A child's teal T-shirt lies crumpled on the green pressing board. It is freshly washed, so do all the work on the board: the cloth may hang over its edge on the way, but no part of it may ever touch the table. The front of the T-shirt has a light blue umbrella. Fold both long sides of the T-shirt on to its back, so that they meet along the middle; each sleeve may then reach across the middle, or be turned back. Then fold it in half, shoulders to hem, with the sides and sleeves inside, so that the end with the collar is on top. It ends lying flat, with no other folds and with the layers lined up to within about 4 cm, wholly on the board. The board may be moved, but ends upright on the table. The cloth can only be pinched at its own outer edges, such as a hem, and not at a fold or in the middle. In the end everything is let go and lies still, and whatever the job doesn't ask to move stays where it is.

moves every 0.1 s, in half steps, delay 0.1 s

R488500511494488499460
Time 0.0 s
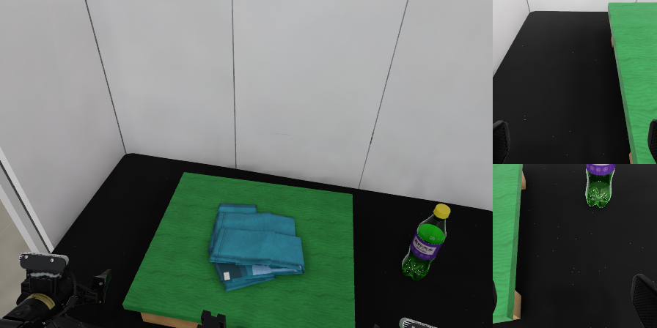C541 R574671330520555581595508471101 L421668363510550586599502487101

R475500519488476500460
R456498533480458500460
R439494544475446499468
R428490551477436498481
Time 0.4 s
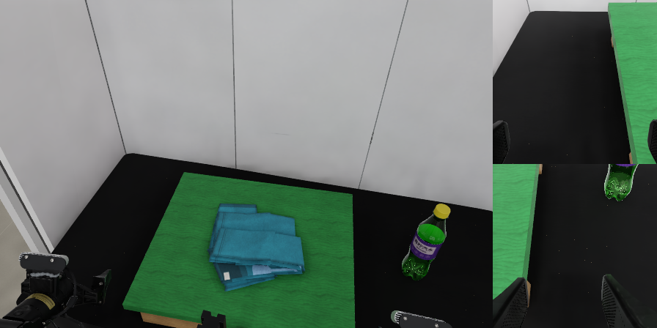C541 R570673333508562578599506485049 L421668363510550586599502487101

R423486554480432500494
R417484555482432501500
R415484555484432501500
R410486558486432503500
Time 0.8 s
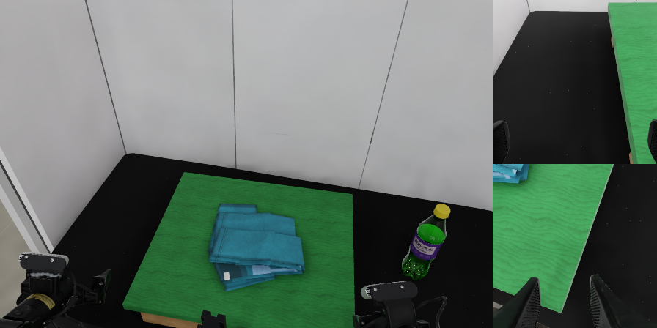C541 R557672341480574565597507522037 L421668363510550586599502487101

R406488561489432504500
R395488567493430505500
R389488570497430507500
R379492579502430508500
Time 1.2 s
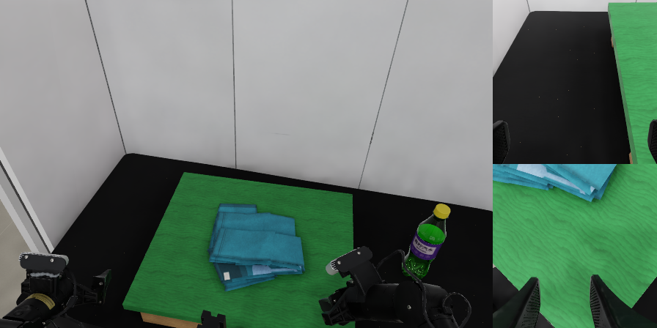C541 R539671352454578541578514561037 L421668363510550586599502487101

R370494585506430511500
R362498588513436514500
R360500588519440515500
R360504588523446516500
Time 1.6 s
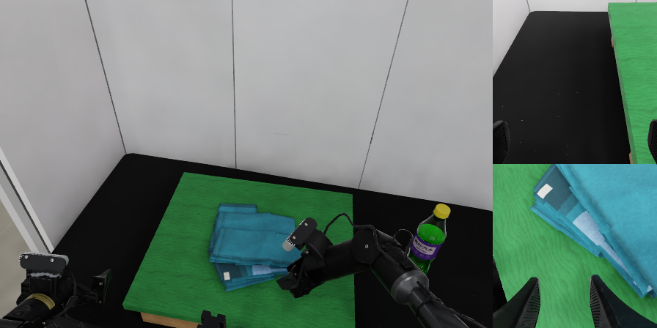C541 R520673364438575523552517584037 L421668363510550586599502487101

R360506588528450517500
R376508577527460515500
R393506566527468515500
R422502548521478512500
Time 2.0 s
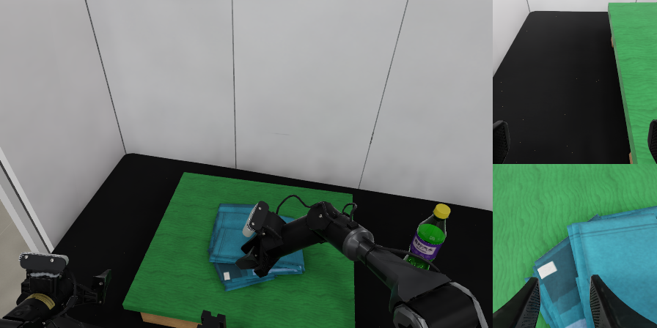C541 R498675377427568513526509596037 L421668363510550586599502487101

R443500533516486509500
R467496521509494506500
R484496511507498503500
R493494505
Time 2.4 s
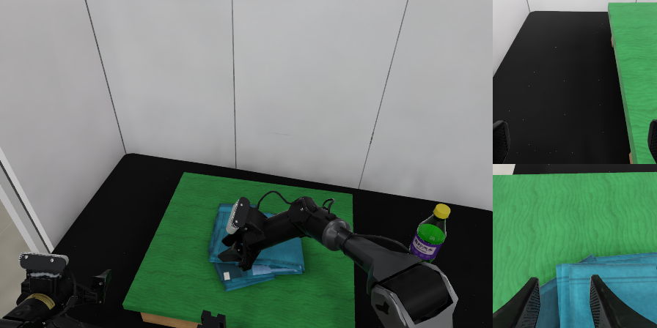C541 R489676382424564512518503598037 L421668363510550586599502487101

R495494505
R497494505
R497496505
R496498503
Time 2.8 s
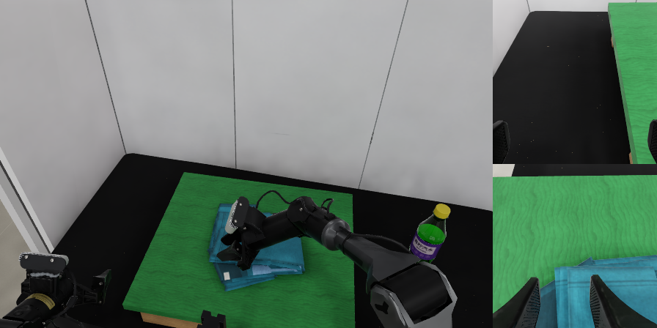C541 R489676382424563513518502598037 L421668363510550586599502487101

hold
hold
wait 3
R503508506500496500500
R506514511
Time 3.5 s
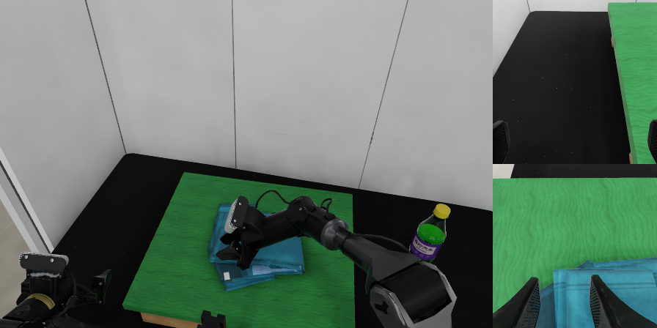C541 R488676382423563513518501598037 L421668363510550586599502487101

R506520509
R505522505
R504522501
R506524499
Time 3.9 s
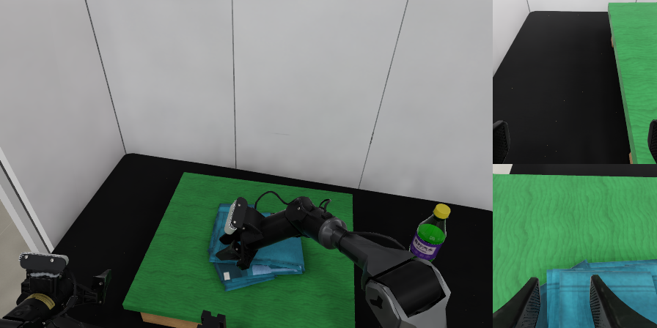C541 R488678384423562512515500599037 L421668363510550586599502487101

R508522498496500499492
R508516498496500499492
R510512498
R510510498
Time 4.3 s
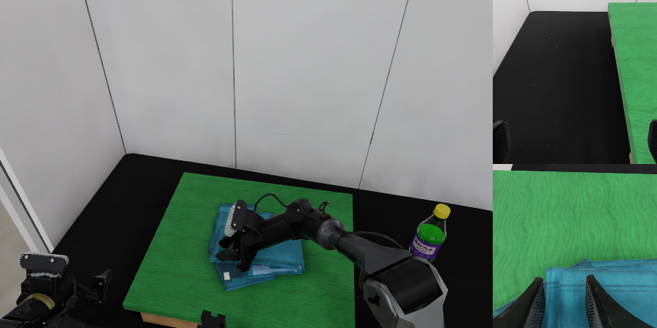C541 R488680384423562511515500599030 L421668363510550586599502487101

R508508498
R508508498
R506508499498500498471
R506506497498500500471
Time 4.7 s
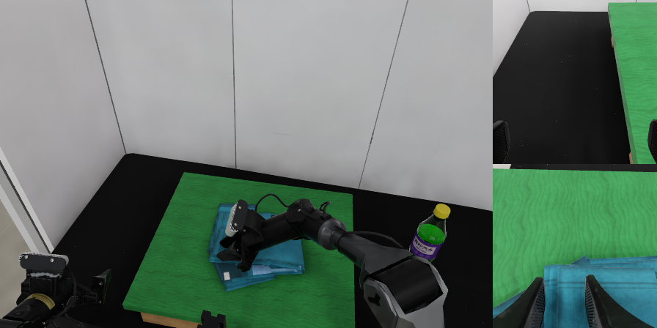C541 R488680384423562512515500599023 L421668363510550586599502487101

R504504497498500500485
R502502498500500500489
R500498498500500500489
R500498498500500500489
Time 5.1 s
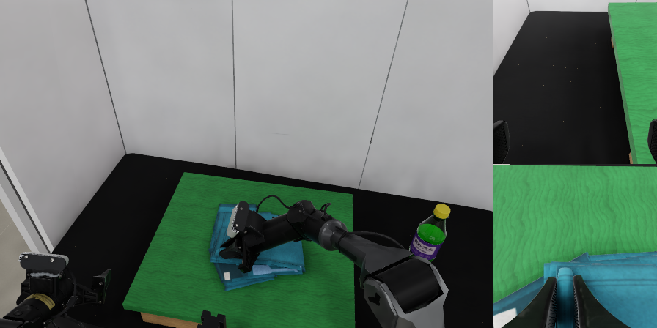C541 R489681384423563511516501599012 L421668363510550586599502487101

R499492496493500505490
R498484492486498511490
R502460500476504521490
R506438511469508528490
R514402520474514534490
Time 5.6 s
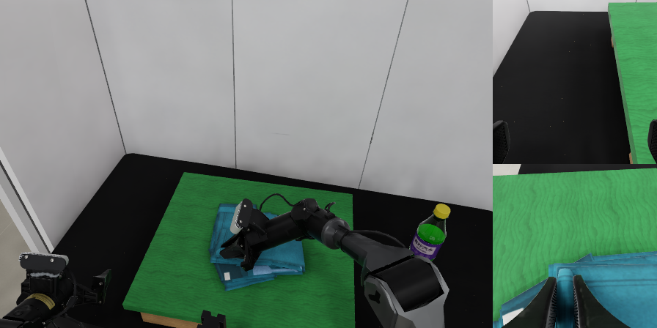C541 R490677384418557507517513598012 L421668363510550586599502487101

R519376523483518536490
R527360521492520534490
R530348521500520531490
R539348523505522526490
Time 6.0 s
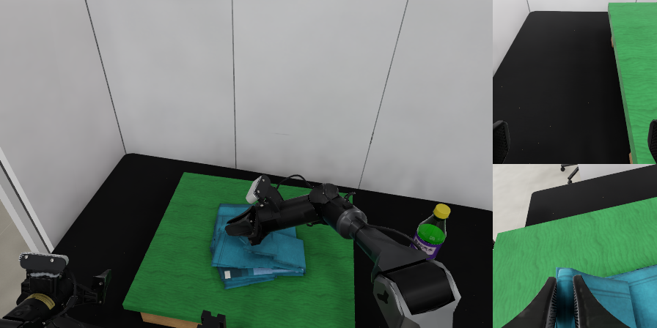C541 R493661388411544512524524594012 L421668363510550586599502487101

R546352528509526523490
R550354527512528520490
R552356525514528520490
R553354522518528519490
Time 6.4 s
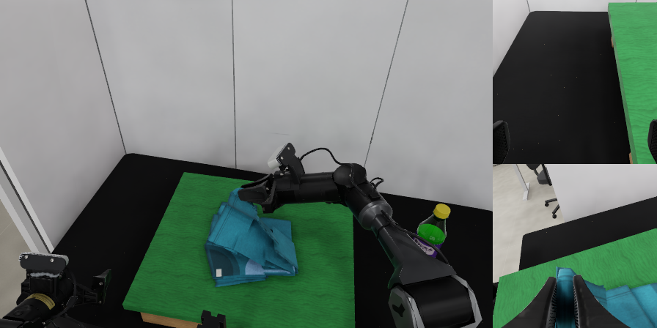C541 R501639393409533527535523591012 L421668363510550586599502487101

R555354522518528519490
R560356523518530521490
R566358526518532521490
R575362530518536521490
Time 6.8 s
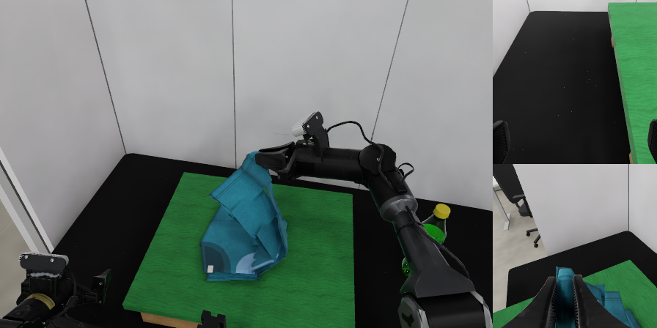C541 R510618398412521542546520587012 L421668363510550586599502487101

R582366533518538519490
R589370529520540517490
R595374526521542514490
R598378520523542512490
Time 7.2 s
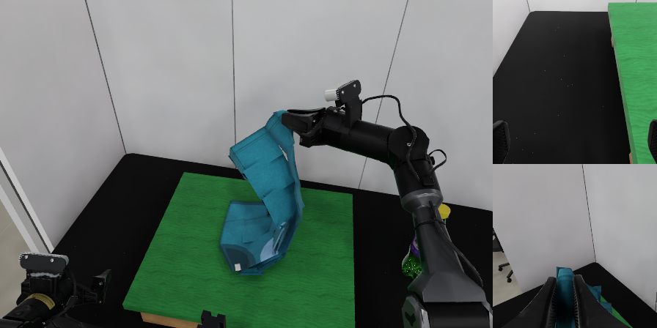C541 R523599404421509560561518577012 L421668363510550586599502487101

R600378513525542511490
R603378504527544511490
R604378498529544511490
R604380492531544510490
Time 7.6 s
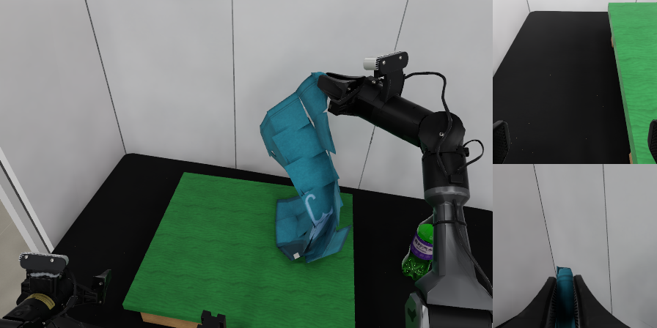C541 R539581407436497577576513564012 L421668363510550586599502487101

R605380484531544510490
R609386485531544510490
R613394486529546511490
R616404488529546511490
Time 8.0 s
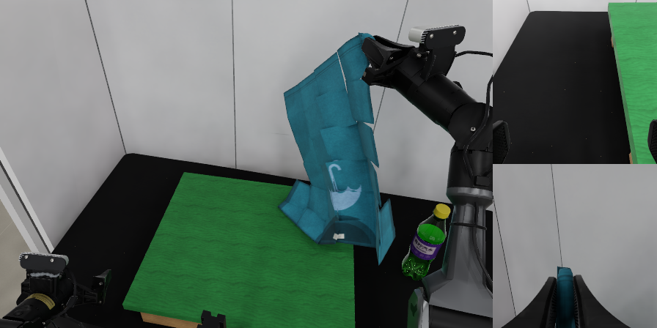C541 R556563405456482588588508546012 L421668363510550586599502487101

R618410487529546511490
R595428487526538507490
R569448489520528506490
R547462489515520503490
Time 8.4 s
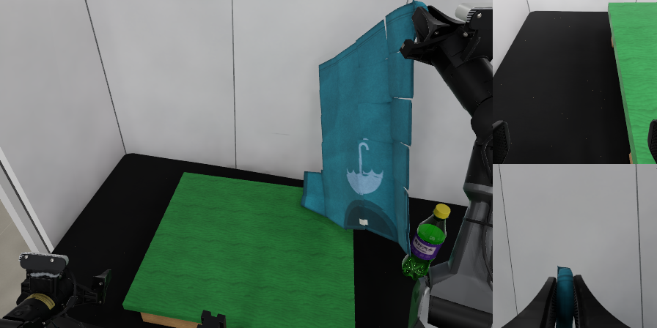C541 R573552404477469592596507527012 L421668363510550586599502487101

R535468489513514502490
R530470488511512502490
R524472489511510502490
R522474490511510502490
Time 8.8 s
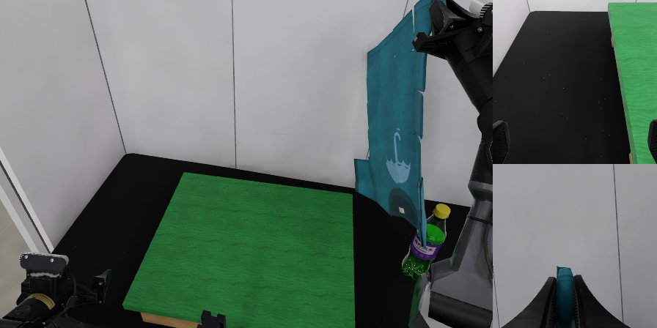C541 R578549404483466593598507521012 L421668363510550586599502487101

R522474488511510502490
R522474488511510502490
R520474488511510502490
R514478489510508500490
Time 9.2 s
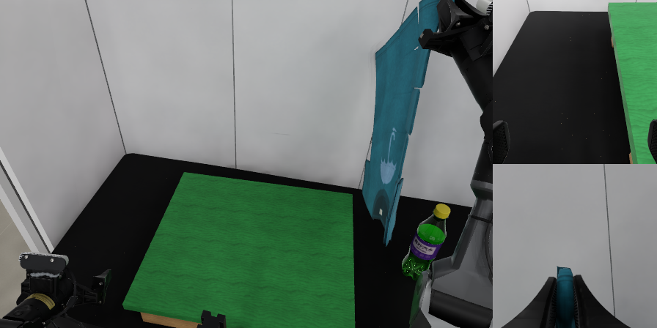C541 R581548403486465592598507518012 L421668363510550586599502487101

R510480490508506500490
R508482490508506500490
R508484490508504500490
R508484490508504500490
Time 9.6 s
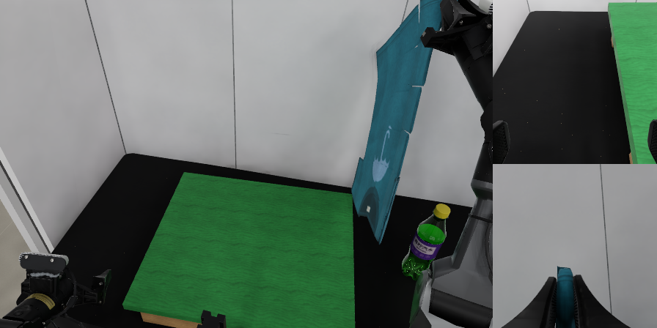C541 R581547403487464592598507517012 L421668363510550586599502487101

R504488491506504501490
R501492494
R499494494
R497496494
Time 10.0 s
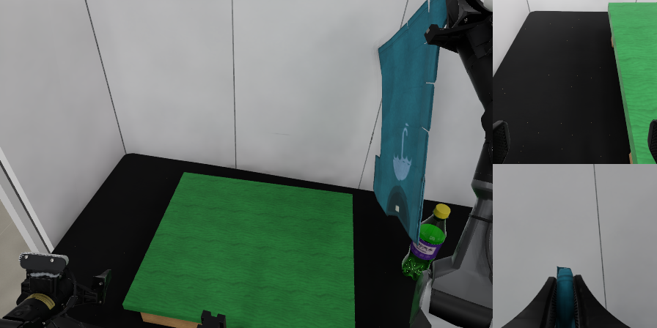C541 R583546403489461591599508515012 L421668363510550586599502487101

R495498497
R495498497
R497498496
hold
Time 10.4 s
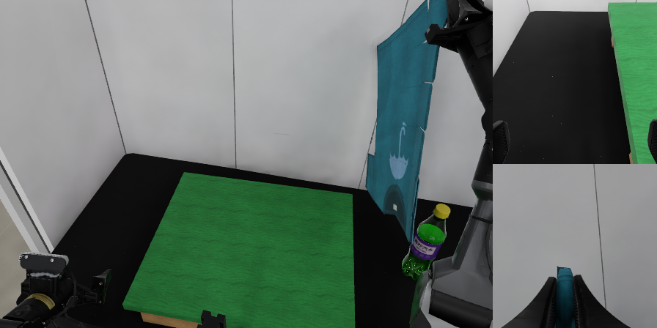C541 R583545402489461591599507515012 L421668363510550586599502487101

hold
hold
hold
R475506507496492503490
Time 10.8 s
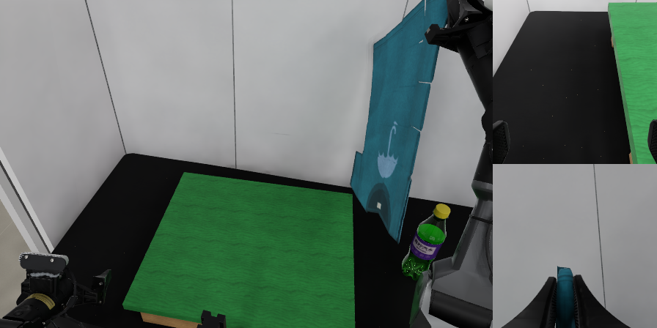C541 R583545402489461591599507515012 L421668363510550586599502487101

R450510514495484505490
R415526523487476509490
R392540531482472510490
R383558529478474504490
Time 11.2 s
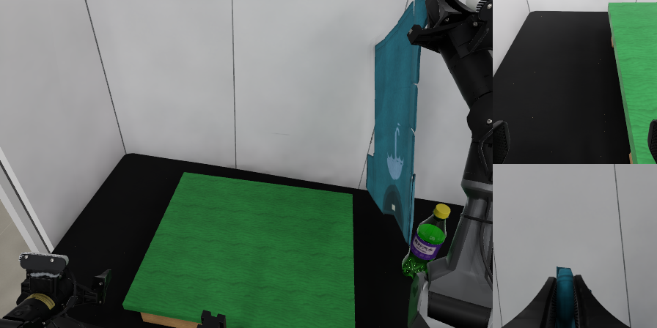C541 R573547404482463591597510524012 L421668363510550586599502487101

R387568524479478496490
R402584501482488489490
R419594479485496485490
R433602468486500482490
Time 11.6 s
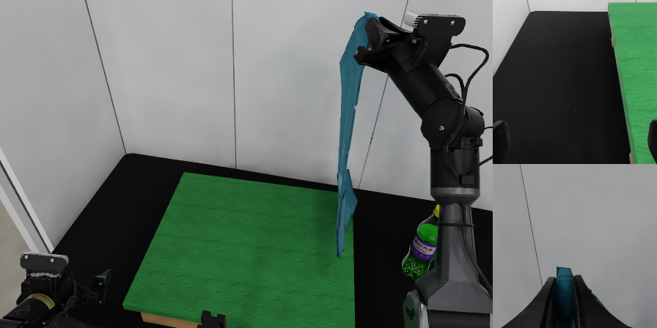C541 R551562406469478592593513534012 L421668363510550586599502487101

R439606467491498483490
R440612477491494487490
R438616484490492490490
R436616484490492490490
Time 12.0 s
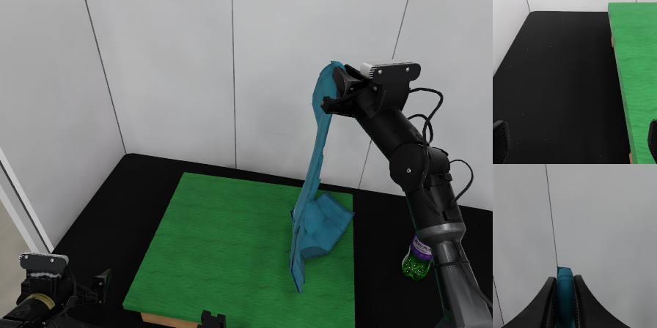C541 R541579401465486593593508536012 L421668363510550586599502487101

R435614482492490491490
R432610475495488493490
R427608471497486494490
R417598471499484496490
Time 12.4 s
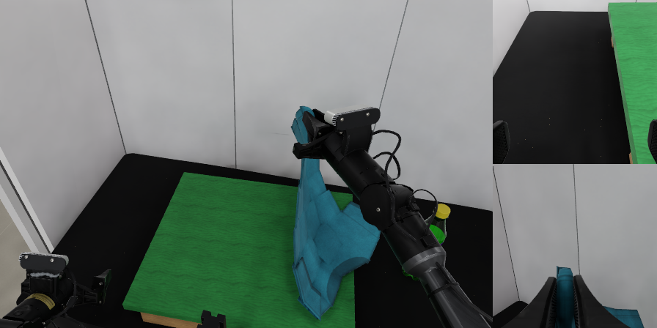C541 R530599397458493590590506542012 L421668363510550586599502487101

R408590475501482496490
R405588484499482496490
R403592492495482495490
R402600497491482494490
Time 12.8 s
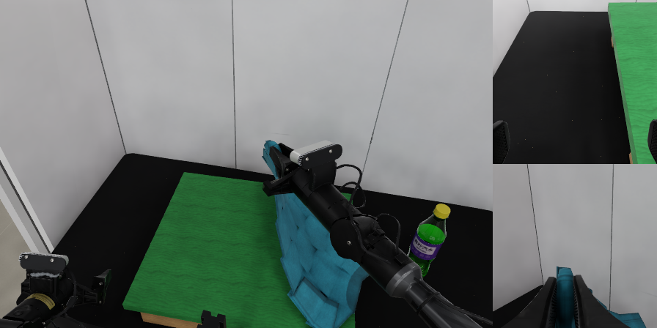C541 R515614392448495585585505552012 L421668363510550586599502487101

R400606497488482492490
R397604494490482492490
R396602492490482492490
R393596492492484491490
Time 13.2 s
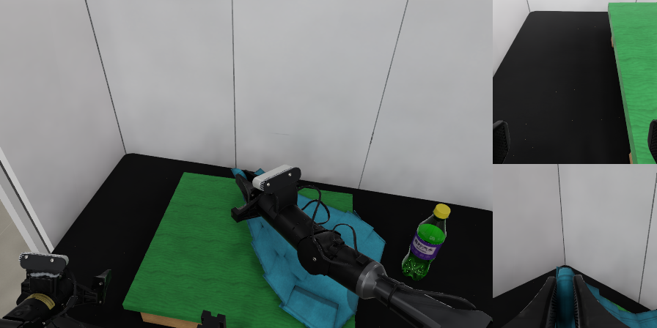C541 R496632390438503579579505562012 L421668363510550586599502487101

R389590493492484491490
R387590496494484491490
R387586498495486493490
R390584501495486493490
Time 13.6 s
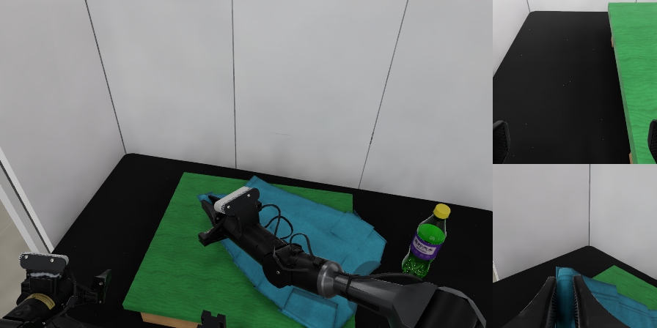C541 R480646389432509573573504568012 L421668363510550586599502487101

R394586502494488491490
R402594509495488487490
R407600514495490485490
R405600516495490485490
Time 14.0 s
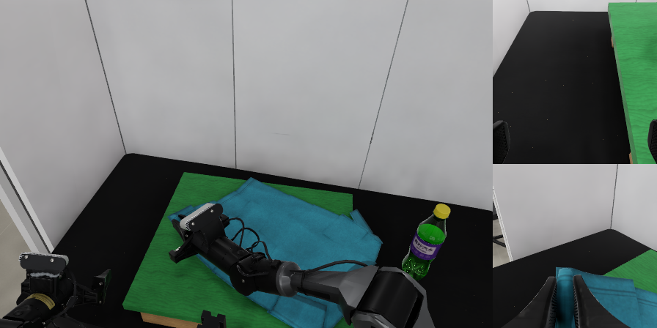C541 R461664390428518567568501573012 L421668363510550586599502487101

R401596515495488485490
R403576505494486489490
R409560493492486489490
R430540485493488493490
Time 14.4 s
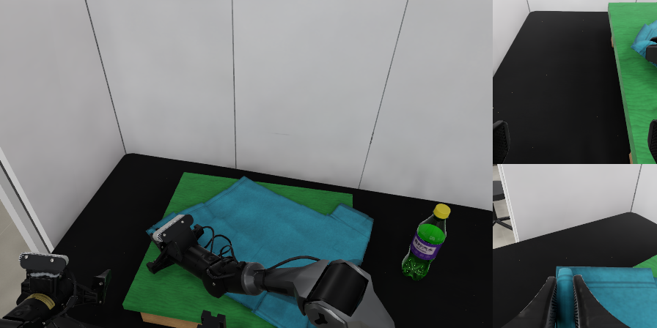C541 R448676392426524563565500576012 L421668363510550586599502487101

R446526484495490495490
R469518490495494497490
R484512493497496496490
R493512495497498496525
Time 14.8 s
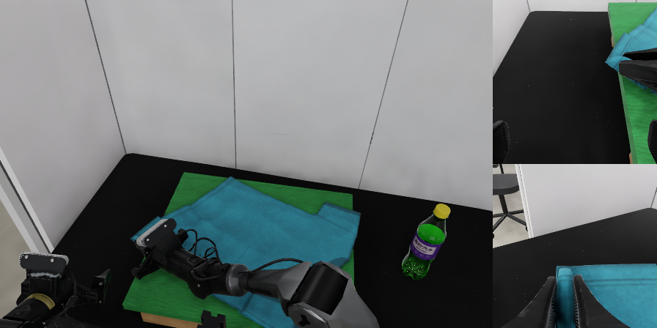C541 R441679390424526559561501579012 L421668363510550586599502487101

R493510495497498496525
R493510495497498496519
R495512495
R498512498
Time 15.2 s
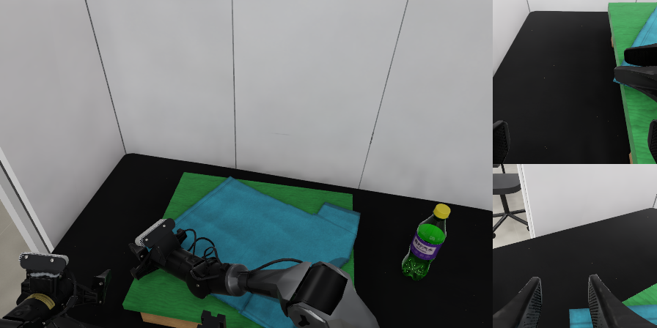C541 R440679390423526558561501579035 L421668363510550586599502487101

R498510500
R500504500
R499472504502500502500
R497442507
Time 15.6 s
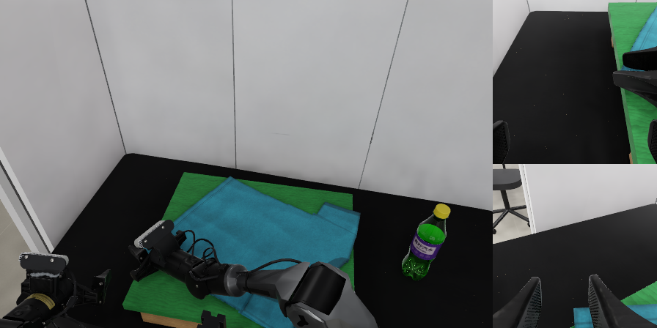C541 R440680390423528558560500580035 L421668363510550586599502487101

R540424515493500495500
R584414522484500489500
R625420535479506484500
R647436543478510480500
